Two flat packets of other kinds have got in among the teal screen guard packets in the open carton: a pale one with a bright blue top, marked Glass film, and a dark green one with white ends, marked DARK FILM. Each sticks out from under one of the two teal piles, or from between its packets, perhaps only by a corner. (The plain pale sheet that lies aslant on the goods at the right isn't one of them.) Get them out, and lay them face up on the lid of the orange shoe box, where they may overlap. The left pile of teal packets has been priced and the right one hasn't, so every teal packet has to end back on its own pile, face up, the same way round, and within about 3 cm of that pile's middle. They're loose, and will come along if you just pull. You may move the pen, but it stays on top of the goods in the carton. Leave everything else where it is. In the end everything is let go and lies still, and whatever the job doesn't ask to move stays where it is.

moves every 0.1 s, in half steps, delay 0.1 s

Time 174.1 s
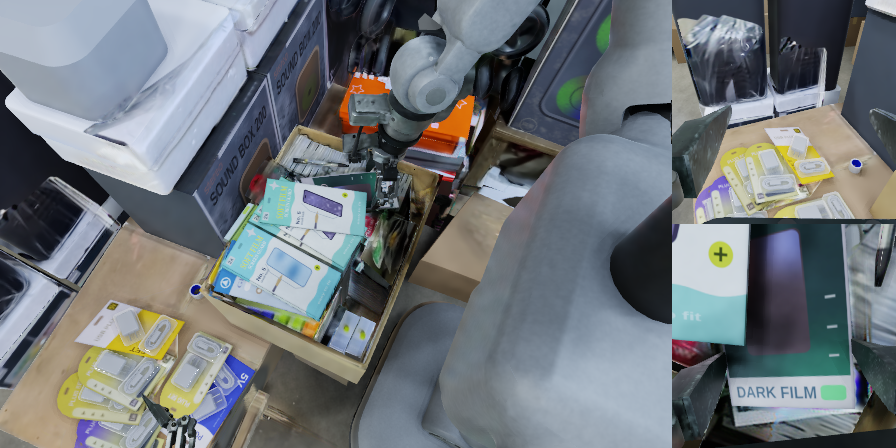C564 R516681357483598498490500599082e573530382 L429646256429526566568499573088e560658173

R501498494498500501491e497494492
R501490497506500501491
R500486500514500503490
R499482498518498502490
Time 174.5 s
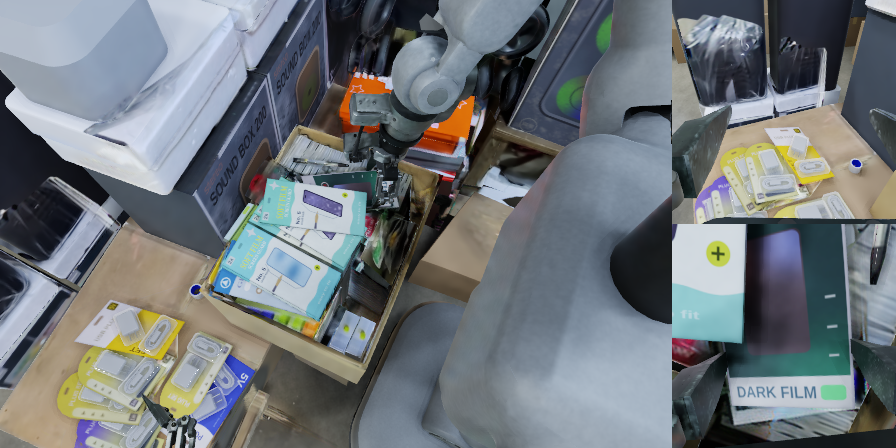C564 R516681358482598502491497600081e572528380 L429646256429526566568499573088e560658173

R499482496518498502490
R498488494511498502490
R500494493
R499498496
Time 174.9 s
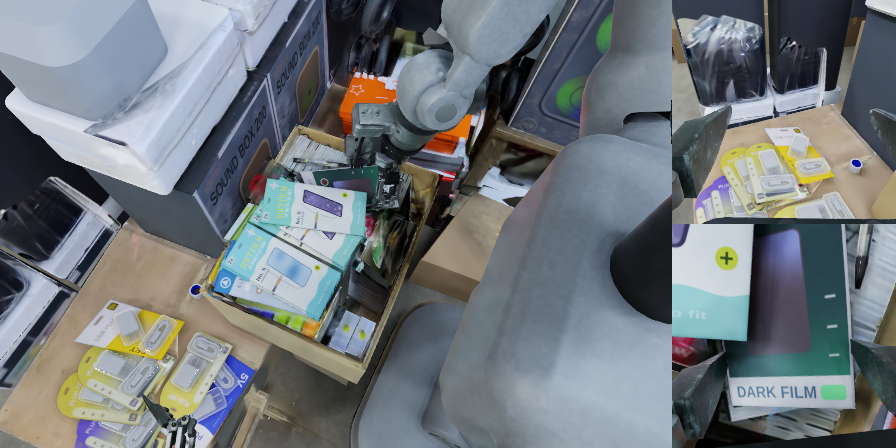C564 R516678358481598512490486599081e569525374 L429646256429526566568499573088e560658173

R499498496
R499498496
R499498496
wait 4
R509492520 L507502510496504508500
R518486541 L515506519494510516500
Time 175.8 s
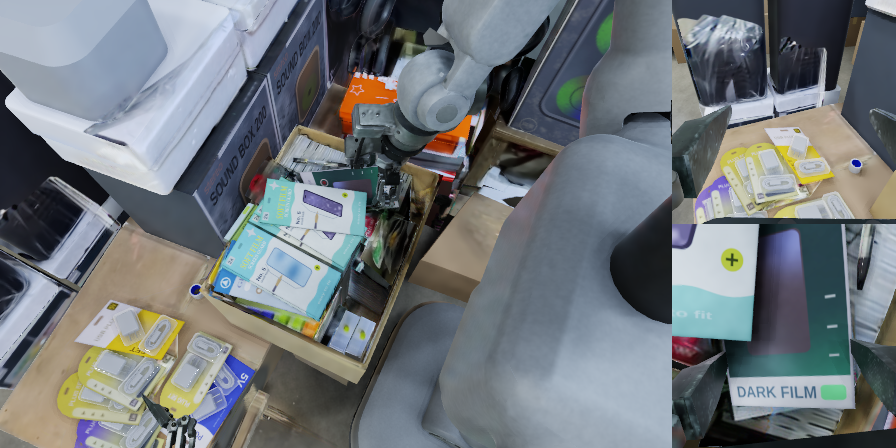C564 R516678358481597511490486599081e570525374 L429646256429525566568501573088e561657173

R524484554 L521510524494514516493
R524484556498506501490 L518514519494512516493e515474480
R524484561497512499490 L518514519492512517492e511474480
R522482567496516501490 L519518521491512516495
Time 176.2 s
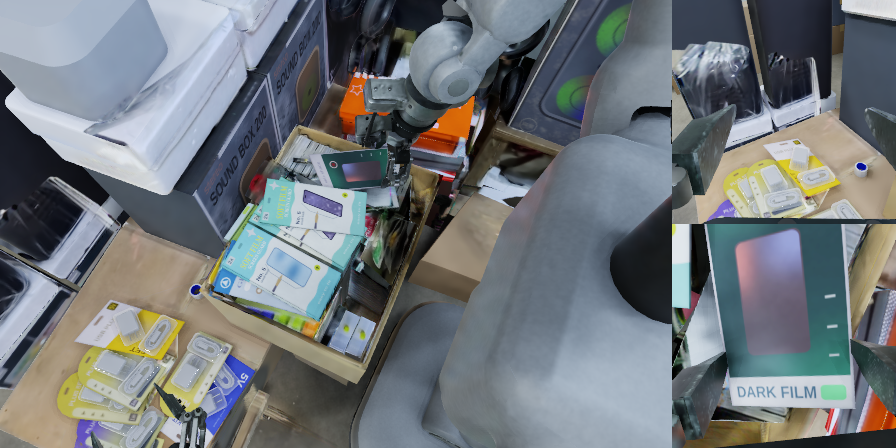C564 R521675367481598511491487599081e582524375 L432646261432518571574514566082e563654171

R519484571496516501490 L519512521494510516494
R522488575496516501490e535492488 L518512519494510516500
R513494551498512501490e505486479 L512510511496508508500
R514498553500512500490 L511510512494508509495
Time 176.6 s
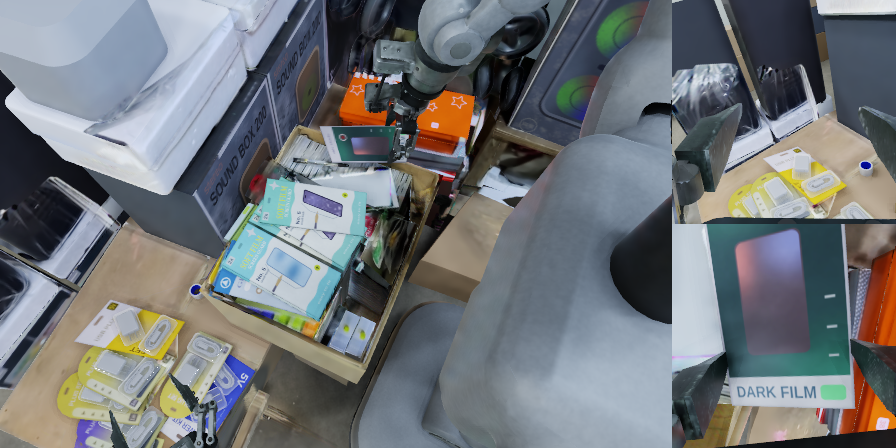C564 R525672379482598509500491600081e592523375 L436648265436514575576526560076e565652170

R518500555496514498490 L515508519492510517500
R520502569496518498490 L519512521494512516494
R521504570496516501490e493498497 L519514521494512516500
R521506570496516501490e486496497 L516514520492512517494
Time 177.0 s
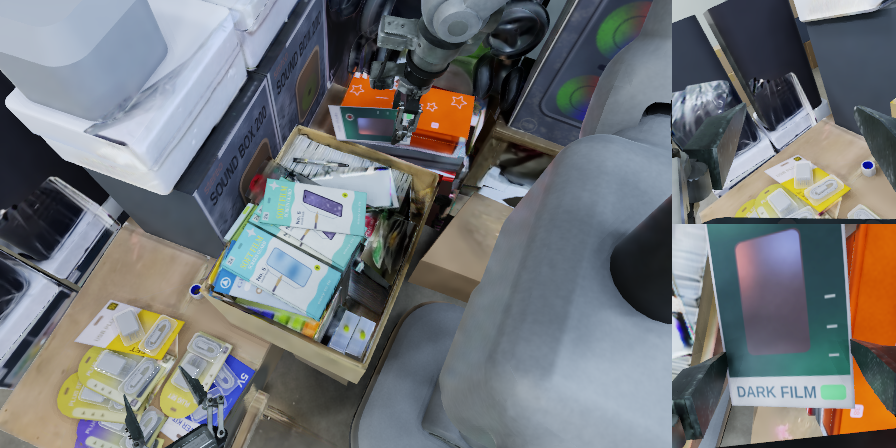C564 R528672390483598508509494599081e593523374 L439649269440510580576538552070e565651169

R527510576498518497490 L517512522492512517495
R526514570498516497490 L516510520492510517493
R526518562496516498490 L517508522492512517495
R524524561494514499490e477514520 L517508522494512519494
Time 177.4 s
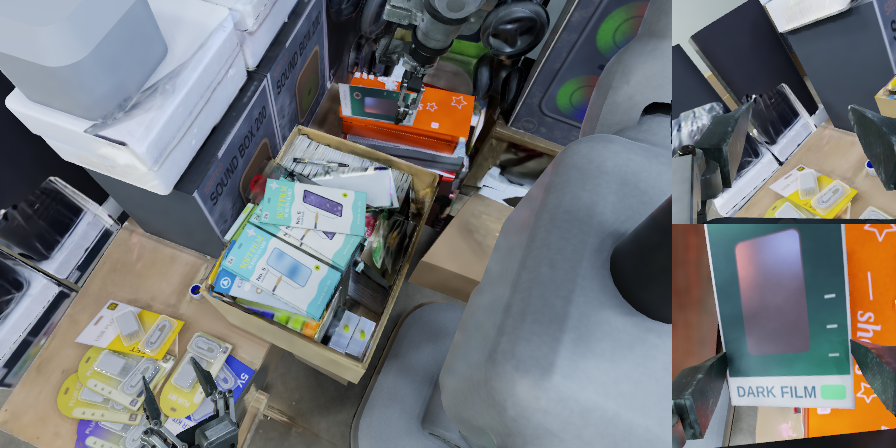C564 R532674403485599507520496598081e591524376 L443651273446507584574552543063e564651169

R526530562496510498490e471516522 L516508520494512519500
R529540565499508496490 L516508520494512516494
R525546555499506498490 L513508520494510516500
R518532534 L509506513497506509500
